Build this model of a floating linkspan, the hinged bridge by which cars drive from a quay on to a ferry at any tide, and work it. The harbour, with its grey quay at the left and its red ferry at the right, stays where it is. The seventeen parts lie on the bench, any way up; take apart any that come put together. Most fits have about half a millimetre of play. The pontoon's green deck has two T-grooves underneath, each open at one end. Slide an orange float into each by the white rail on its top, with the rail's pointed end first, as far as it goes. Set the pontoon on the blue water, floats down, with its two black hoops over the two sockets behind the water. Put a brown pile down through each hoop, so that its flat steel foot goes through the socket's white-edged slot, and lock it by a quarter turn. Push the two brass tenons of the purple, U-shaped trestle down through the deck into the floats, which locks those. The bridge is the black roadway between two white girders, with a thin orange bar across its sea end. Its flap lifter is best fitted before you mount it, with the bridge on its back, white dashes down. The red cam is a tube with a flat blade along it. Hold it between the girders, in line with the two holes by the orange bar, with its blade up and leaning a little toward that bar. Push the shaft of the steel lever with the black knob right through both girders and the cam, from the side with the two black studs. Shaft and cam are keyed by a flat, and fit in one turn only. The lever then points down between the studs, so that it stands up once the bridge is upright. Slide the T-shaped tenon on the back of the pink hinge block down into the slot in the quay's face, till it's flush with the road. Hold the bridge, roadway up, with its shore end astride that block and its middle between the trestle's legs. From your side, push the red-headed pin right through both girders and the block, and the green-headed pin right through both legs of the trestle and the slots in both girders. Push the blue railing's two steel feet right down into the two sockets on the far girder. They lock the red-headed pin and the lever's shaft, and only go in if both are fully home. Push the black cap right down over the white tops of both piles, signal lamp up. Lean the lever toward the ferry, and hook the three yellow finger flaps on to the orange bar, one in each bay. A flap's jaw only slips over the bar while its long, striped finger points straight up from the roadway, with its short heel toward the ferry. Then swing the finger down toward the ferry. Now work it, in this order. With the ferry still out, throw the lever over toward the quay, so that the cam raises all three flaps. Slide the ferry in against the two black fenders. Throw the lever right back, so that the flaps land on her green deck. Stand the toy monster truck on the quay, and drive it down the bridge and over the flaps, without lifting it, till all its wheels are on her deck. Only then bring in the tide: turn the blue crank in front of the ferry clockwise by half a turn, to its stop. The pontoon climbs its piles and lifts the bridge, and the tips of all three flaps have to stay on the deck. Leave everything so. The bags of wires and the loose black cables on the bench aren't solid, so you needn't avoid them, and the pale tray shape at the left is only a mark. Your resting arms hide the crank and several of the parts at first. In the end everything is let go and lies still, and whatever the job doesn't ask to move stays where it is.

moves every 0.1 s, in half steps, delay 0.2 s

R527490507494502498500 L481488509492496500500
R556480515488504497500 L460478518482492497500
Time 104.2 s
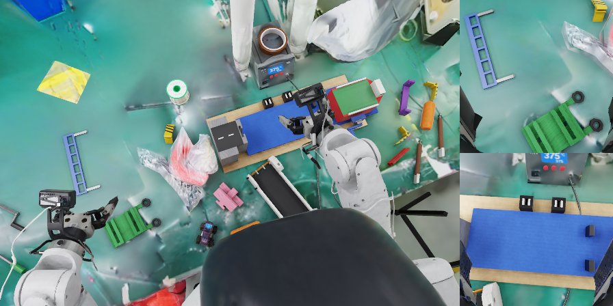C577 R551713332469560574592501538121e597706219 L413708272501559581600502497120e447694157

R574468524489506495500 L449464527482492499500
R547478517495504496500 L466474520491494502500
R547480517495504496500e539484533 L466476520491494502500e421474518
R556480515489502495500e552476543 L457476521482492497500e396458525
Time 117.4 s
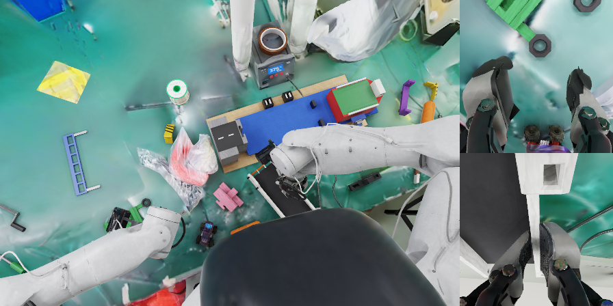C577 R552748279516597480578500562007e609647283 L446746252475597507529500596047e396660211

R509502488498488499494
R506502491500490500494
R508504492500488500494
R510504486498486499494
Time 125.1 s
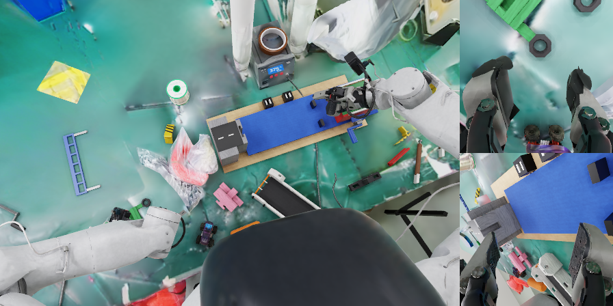C577 R570728341433572520569570481070e635647261 L446746252475597507529500596047e398643226

L495526503496500501500
L488554505491500502500
L482562505495500503500
L483556502
L490532497
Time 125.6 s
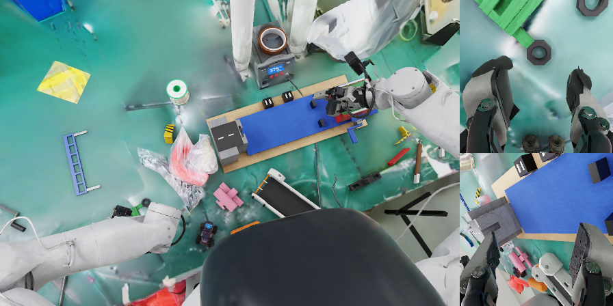C577 R570728341433572520569570481070e635647261 L445754253475597505529503596047e400646228

L492522498
L493522502
L494516500
L498506499
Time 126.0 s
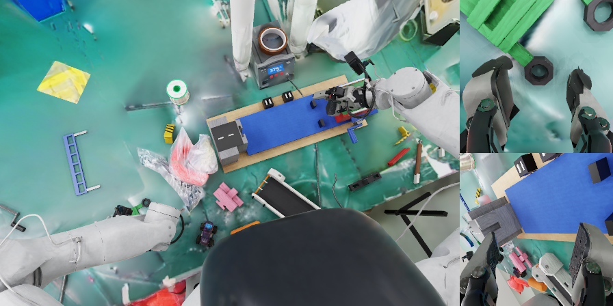C577 R570727341433572520569570481070e635647261 L443760253474597504529503596047e401648229

L500502500500500500460
L500500500500500500460
L498500499500500500466
L498502501500500500476
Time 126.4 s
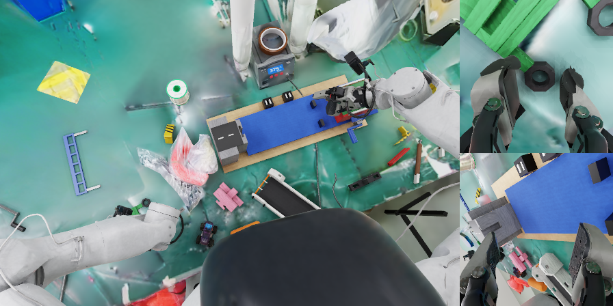C577 R570727341433572520569570481070e635647261 L443760253474597504529504596026e401649229

L498502499500500500476
L498500501500498500476
L498486501
L498470501
L499462502
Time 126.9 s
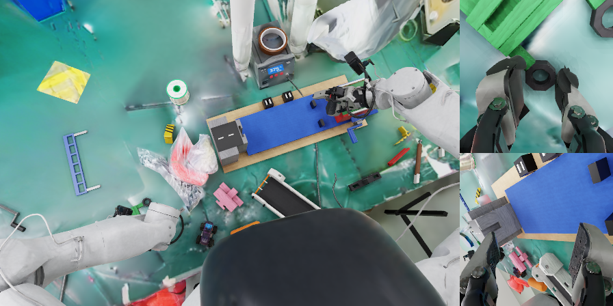C577 R570727341433572520569570481070e635647261 L443760253474597504529504596026e401649229

L503460503
L501474502
L501490504
hold
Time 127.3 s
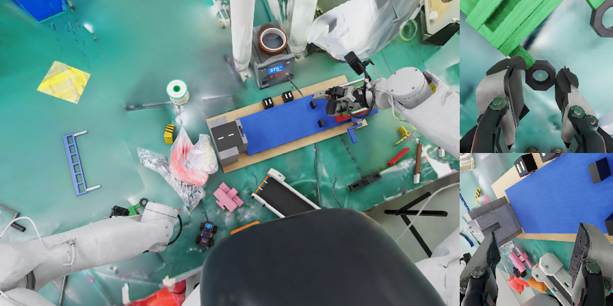C577 R570727341433572520569570481070e635647261 L443754253474597503528504596026e400646227

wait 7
L530466519500508500490
L558434537500516500490
L578418555502522499490
L576420554502524501490
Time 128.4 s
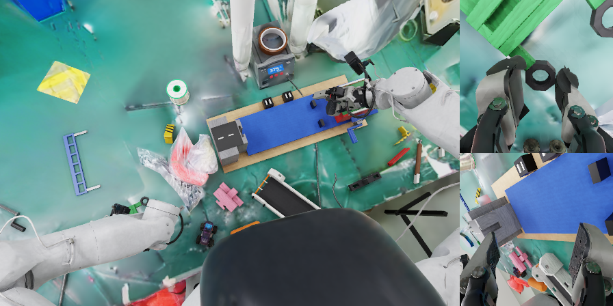C577 R570727341433572520569570481070e635647261 L446749254474597503531505595026e401644229

L578420555502528501490
L578420555502530499490
L580422557504530499490e563424559
L577426558504530499490e572414557
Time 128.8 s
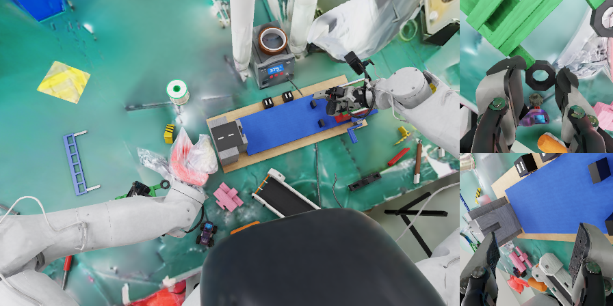C577 R570727341433572520569570481070e635647261 L463731265476597508550506587026e410634242

L575426560503530503490
L575430558503526503490
L586434559504528499490
L584440556502528499490e574442524
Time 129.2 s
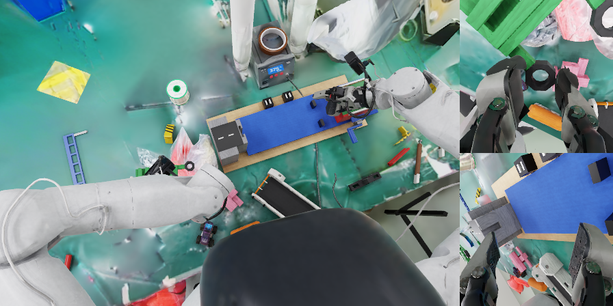C577 R570727341433572520569570481070e635647261 L479717276478597513566505575026e423622251

L574454547501528498490e568448518
L560462547504530501490
L547474534502524501490
L544478535503524503490e588416491
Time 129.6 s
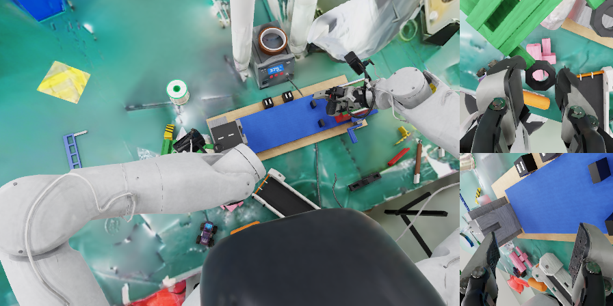C577 R570727341433572520569570481070e635647261 L495707285483597517581504559026e438611255

L550480538503528503490e593424486
L547480540505526504490
L549490540503526503490
L558504537499530502490e564494501
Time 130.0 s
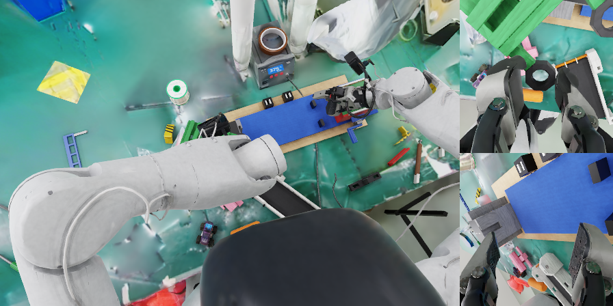C577 R570727341433572520569570481070e635647261 L506703291487597521591503542026e452600254

L544504529501522502490
L537512525502524501490
L541524524500534500490e541506501
L549542518499538498490e558508499
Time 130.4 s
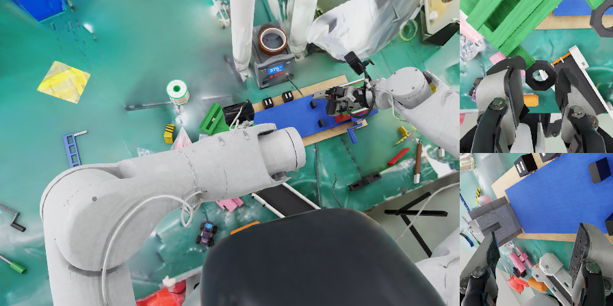C577 R570727341433572520569570481070e635647261 L515704298490596524597505523026e463599254

L542548522501536502490
L524536517501522502490
L522546510500520500490
L522560510500526500490
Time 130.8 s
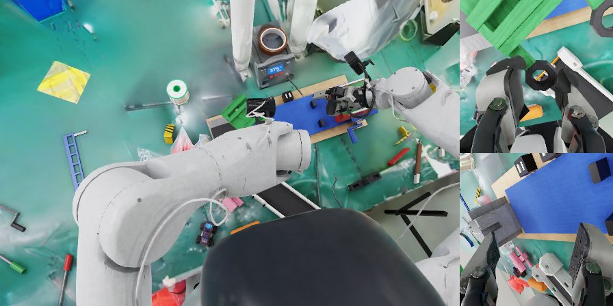C577 R570727341433572520569570481070e635647261 L525712301496597525600504500026e471603255

L522566504499526502490
L518566503499526502490e505560518
L516570502500528500490e494568521
L516564496497522497490
